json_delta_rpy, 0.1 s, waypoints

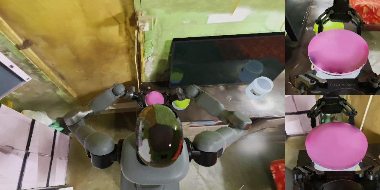R 453 -85 113, 8 75 -65, 100 -9 1, 102. L 456 -5 115, 0 -76 -65, -100 -1 1, 102. Camera -121 40 1343, 46 1 -89, -2 -100 -2

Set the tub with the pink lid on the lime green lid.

{"right": {"position": {"x": -0.8, "y": 0.6, "z": 2.8}, "rotation": {"roll": 0.7, "pitch": 0.4, "yaw": 0.6}}, "left": {"position": {"x": 1.0, "y": -6.3, "z": 2.0}, "rotation": {"roll": -0.3, "pitch": -0.4, "yaw": -0.2}}}
